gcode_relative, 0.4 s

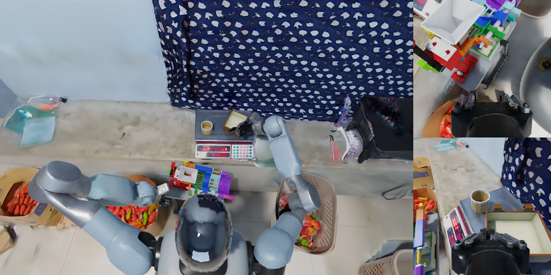R 671 -109 175, 32 66 -68, 91 -41 3, 3. L 309 206 66, 26 -19 -95, -90 -41 -17, 41. Camera -88 -12 1334, 52 2 -85, 4 -100 0

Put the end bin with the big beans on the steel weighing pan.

T1 G91 G1 X22.6 Y10.6 Z-9.9 A-0.6 B1.6 C-2.1 S0.0
T2 G91 G1 X0.0 Y0.0 Z0.0 A0.0 B0.0 C0.0 S41.7
